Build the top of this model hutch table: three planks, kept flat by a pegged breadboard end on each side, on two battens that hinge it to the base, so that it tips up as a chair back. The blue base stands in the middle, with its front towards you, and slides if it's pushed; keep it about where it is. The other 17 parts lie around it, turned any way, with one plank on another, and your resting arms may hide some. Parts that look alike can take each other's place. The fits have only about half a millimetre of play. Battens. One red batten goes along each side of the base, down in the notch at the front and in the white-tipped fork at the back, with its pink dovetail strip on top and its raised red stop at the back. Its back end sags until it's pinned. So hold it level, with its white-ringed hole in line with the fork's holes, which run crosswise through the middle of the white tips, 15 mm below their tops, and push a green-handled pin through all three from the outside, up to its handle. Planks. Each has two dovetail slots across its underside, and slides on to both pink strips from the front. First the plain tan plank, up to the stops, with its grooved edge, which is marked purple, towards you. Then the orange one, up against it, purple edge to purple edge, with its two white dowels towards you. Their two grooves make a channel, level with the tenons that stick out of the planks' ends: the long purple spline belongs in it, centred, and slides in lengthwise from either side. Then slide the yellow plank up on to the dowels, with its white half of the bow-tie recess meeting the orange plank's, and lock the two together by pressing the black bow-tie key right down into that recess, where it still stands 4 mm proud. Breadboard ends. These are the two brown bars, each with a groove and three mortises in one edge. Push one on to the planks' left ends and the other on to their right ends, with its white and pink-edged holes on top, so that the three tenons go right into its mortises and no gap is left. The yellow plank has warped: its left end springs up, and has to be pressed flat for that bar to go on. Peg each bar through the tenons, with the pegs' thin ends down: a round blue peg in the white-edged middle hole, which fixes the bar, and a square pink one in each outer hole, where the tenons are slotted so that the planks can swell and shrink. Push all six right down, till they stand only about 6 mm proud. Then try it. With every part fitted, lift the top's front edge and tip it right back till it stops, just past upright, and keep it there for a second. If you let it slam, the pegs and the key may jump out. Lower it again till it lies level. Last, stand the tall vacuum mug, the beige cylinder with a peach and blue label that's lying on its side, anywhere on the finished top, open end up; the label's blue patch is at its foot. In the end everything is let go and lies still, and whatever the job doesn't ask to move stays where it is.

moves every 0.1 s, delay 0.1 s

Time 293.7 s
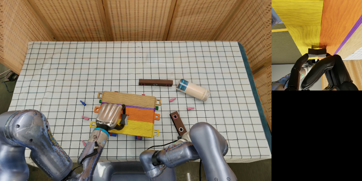C568 R559699275477586545591503541059e551613260 L486668287564577493511499599043e443582266

R503507496500504500500e491498501 L504505497
R502504498e490494503 L502505499500501501490
L501506500
R502499501 L500506501
